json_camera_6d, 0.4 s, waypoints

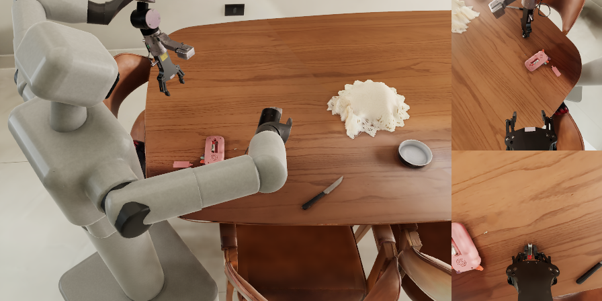R 134 48 1386, 5 47 88, 96 22 -17, 17. L -179 -224 1411, 27 72 63, -60 64 -47, 70. Camera 1162, 0 -59 -81
{"right": {"position": [0.134, 0.048, 1.386], "rotation": [0.270, -0.853, 0.446, 0.962, 0.217, -0.168], "gripper": 0.017}, "left": {"position": [-0.179, -0.224, 1.411], "rotation": [0.751, 0.250, -0.612, -0.601, 0.643, -0.475], "gripper": 0.070}}

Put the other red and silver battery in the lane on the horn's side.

{"right": {"position": [0.134, 0.050, 1.389], "rotation": [0.271, -0.852, 0.449, 0.962, 0.218, -0.167], "gripper": 0.016}, "left": {"position": [-0.179, -0.224, 1.411], "rotation": [0.750, 0.251, -0.612, -0.602, 0.643, -0.474], "gripper": 0.071}}
